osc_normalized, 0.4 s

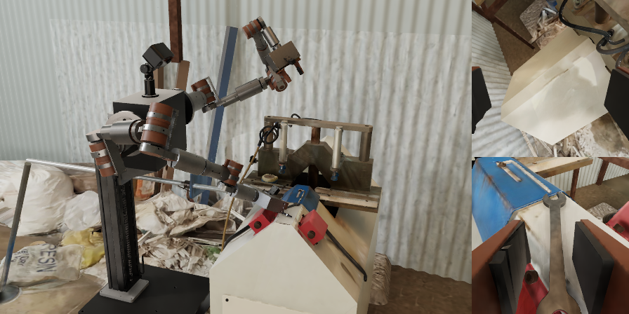R 579 -196 87, 47 75 -47, 84 -54 -1, 27. L 470 413 440, 58 -3 -81, -52 -78 -35, 72. Camera 941 -1677 821, -32 88 -34, 94 34 0

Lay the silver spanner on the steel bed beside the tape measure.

[0.009, 0.001, 0.010, 0.002, -0.004, -0.010, 1.00, 0.000, 0.000, 0.000, 0.000, 0.000, 0.000, -1.00]
